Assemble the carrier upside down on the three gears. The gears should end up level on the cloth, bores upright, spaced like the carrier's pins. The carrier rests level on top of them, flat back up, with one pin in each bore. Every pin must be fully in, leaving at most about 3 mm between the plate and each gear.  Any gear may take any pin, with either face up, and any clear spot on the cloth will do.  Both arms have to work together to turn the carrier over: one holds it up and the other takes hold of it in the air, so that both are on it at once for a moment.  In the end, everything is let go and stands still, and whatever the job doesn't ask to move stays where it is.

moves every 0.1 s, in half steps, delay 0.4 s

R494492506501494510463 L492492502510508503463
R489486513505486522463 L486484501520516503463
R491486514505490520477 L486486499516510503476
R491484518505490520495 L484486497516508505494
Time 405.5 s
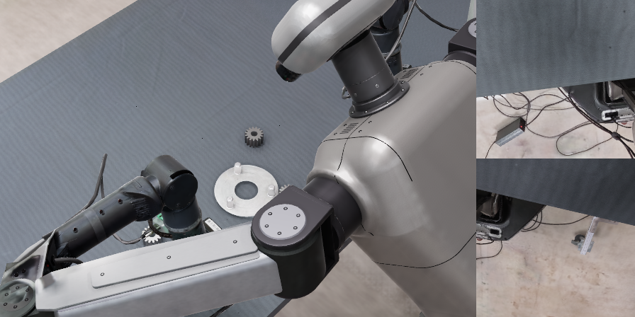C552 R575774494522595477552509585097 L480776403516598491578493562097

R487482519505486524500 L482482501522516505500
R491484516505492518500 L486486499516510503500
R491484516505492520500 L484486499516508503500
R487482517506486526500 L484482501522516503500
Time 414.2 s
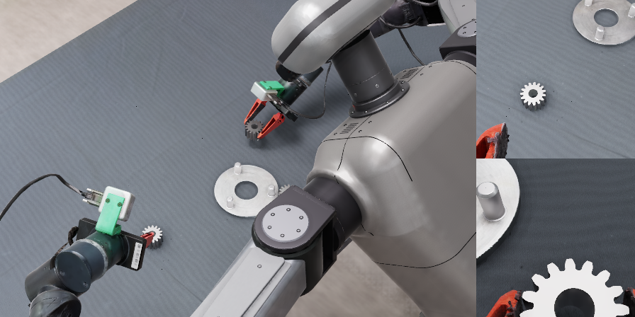C552 R504804511434557451441501581042 L453748408528560575594500465061

R496490502
R496490502
R498492502
R500496502
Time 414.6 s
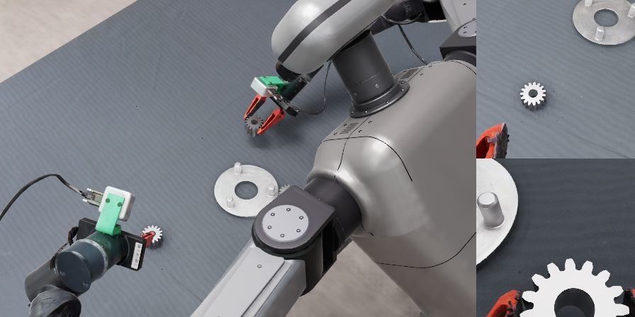C552 R503802511433557451441501581042 L453748408528560575594500465061

hold
hold
hold
hold
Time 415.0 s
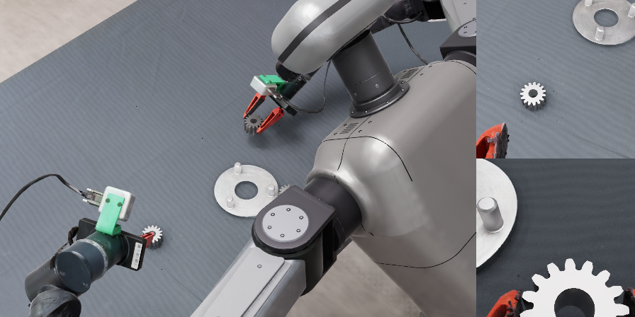C552 R503801511433556451441500581042 L453748408528560575594500465061

R490502497
R469508488500496500490
R437516474500490500490
R403520448498484500490
R378516423498478502490
R360510396498474504490
R351502375498472504490
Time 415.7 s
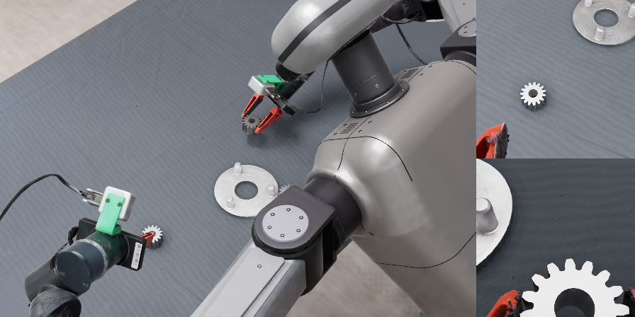C552 R501802512434557451441501581042 L453748408528560575594500465061

R354494357498470504490
R365484348498472504490
R381478349498474504490
R404474360498476502490
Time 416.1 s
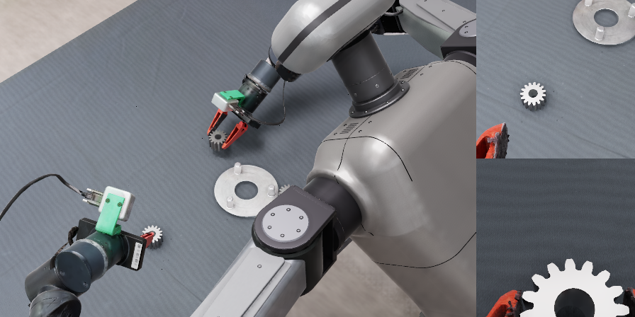C552 R480807502440558445433501574042 L453748408528560575594500465061

R429474384498480502490
R454480421498486502490
R478488459498492502490
R493496484
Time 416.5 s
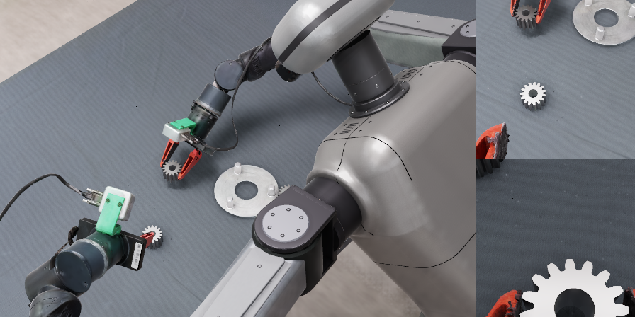C552 R458806480449557436422501563042 L453748408528560575594500465061

hold
hold
hold
hold
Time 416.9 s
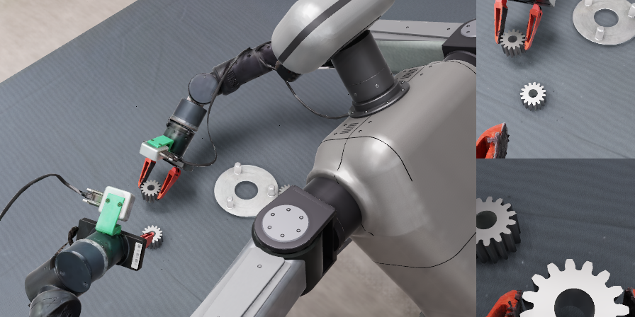C552 R450803466454556431417501556042 L453748408528560575594500465061

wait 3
R500508500
R500514500
R500518498
R500516492
R501514490
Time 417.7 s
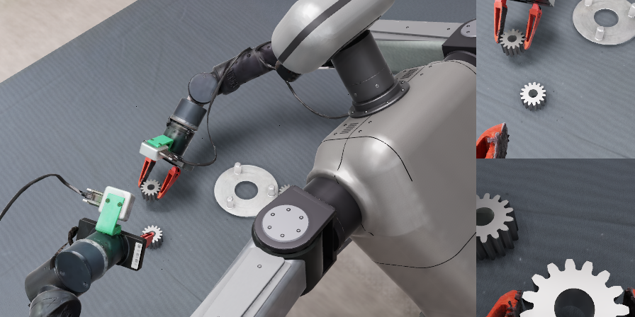C552 R450803467454556431417501556042 L453748408528560575594500465061

R501514490
R503514490
R503512490
R503510490
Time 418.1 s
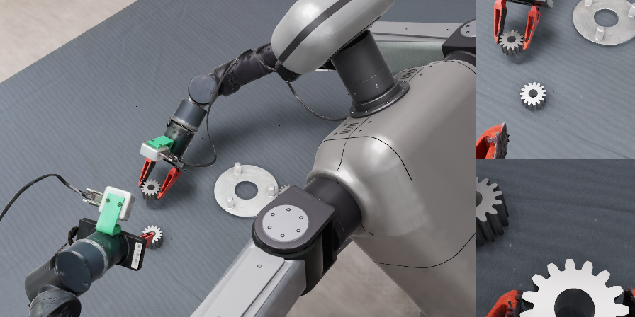C552 R450806469453556432418500557042 L453748408528560575594500465061

R500510492
R500510492
R501508490
R503508490
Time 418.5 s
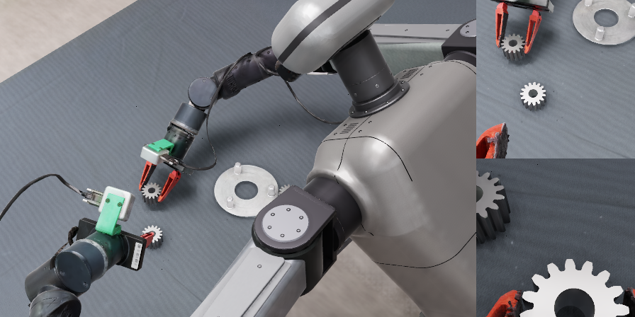C552 R450808468453556432418500557042 L453748408528560575594500465061

R502508492
R502508492
R500506492
R501506490
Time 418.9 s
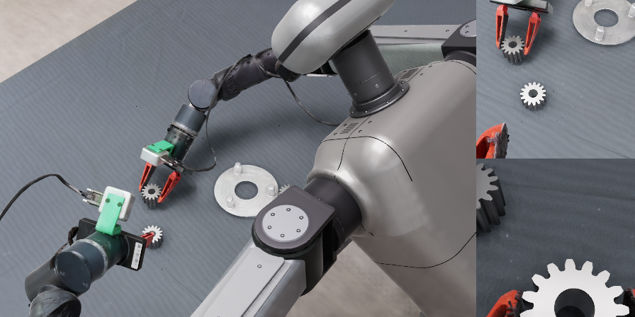C552 R450809469453556432418500557042 L453748408528560575594500465061

R501508490
R503508490
R503508490
R502508492
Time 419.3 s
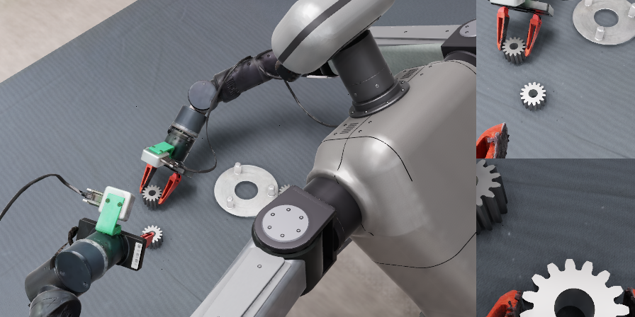C552 R450810468453556432418500557042 L453748408528560575594500465061

R500506492
R500504492
R500502492
R502502492
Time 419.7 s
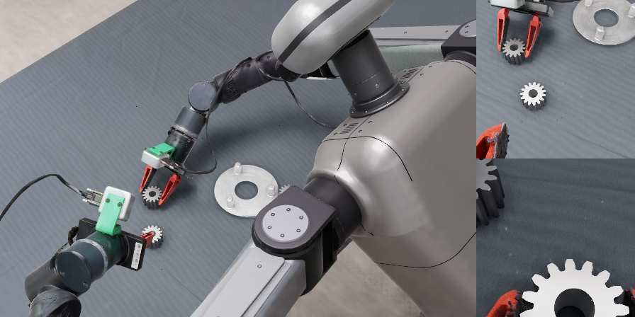C552 R450811469453556432418500557042 L453748408528560575594500465061

R502502492
R502500492
R500500494
hold
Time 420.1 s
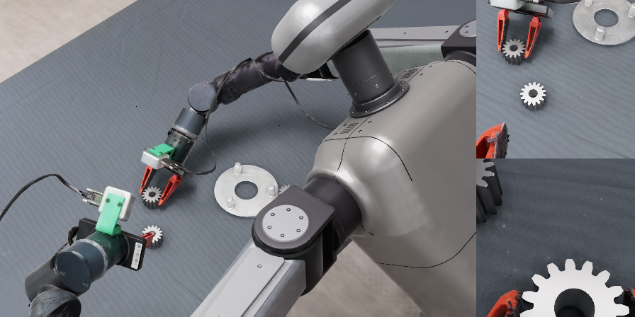C552 R450812469453556432418500557042 L453748408528560575594500465061

hold
hold
hold
R500500502502500500519
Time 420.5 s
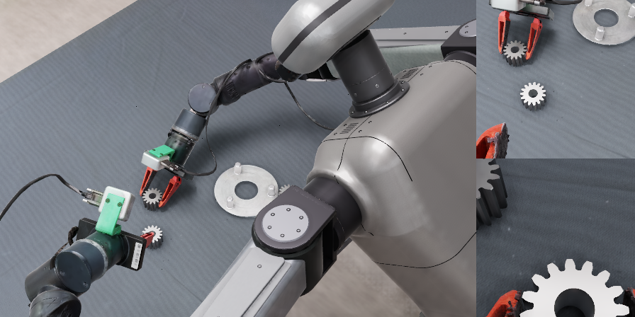C552 R450812468453556431418501557042 L453748408528560575594500465061

R500500502502500500519
R500498500500500500516
hold
hold
hold
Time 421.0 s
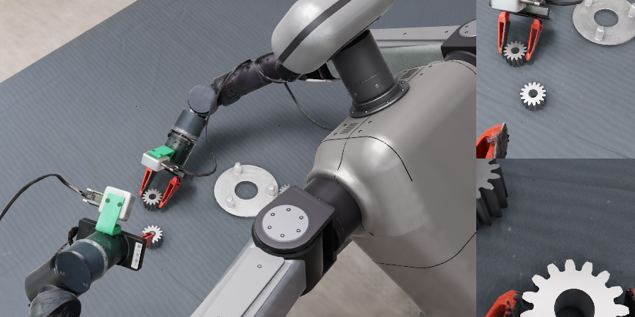C552 R450812468454556432417501556050 L453748408528560575594500465061

hold
R504492508
R507482512
R509474517
R511474525
R510474527
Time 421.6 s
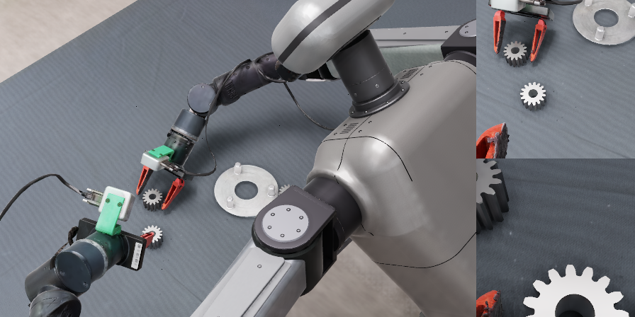C552 R450811467454556431417501556059 L453748408528560575594500465061

R511474525
R511474525
R509474523
R505484518
